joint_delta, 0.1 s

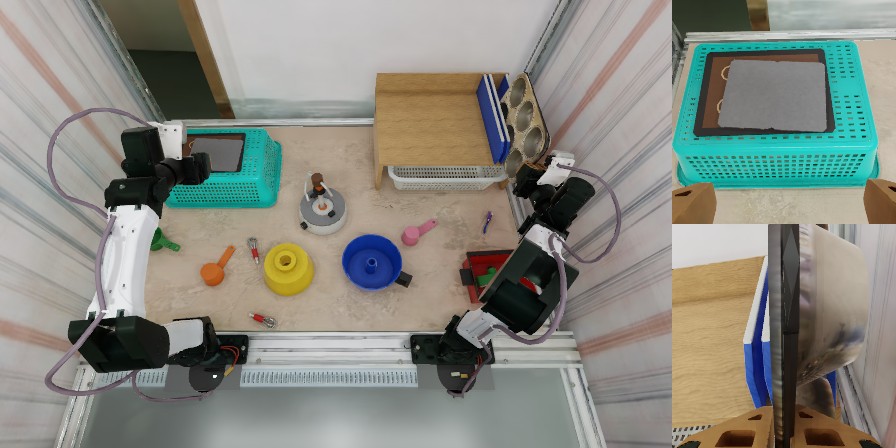R joints -39 87 47 30 -39 1, 403 -500 223, 99 0 -16, -2 -99 -14, 3. L joints 4 71 75 -41 4 3, 369 322 291, 79 0 -61, 0 -100 0, 62. Camera -168 -28 960, 48 1 -88, 0 -100 -1

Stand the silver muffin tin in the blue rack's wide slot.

R507519521499510507497 L500500500500500500499
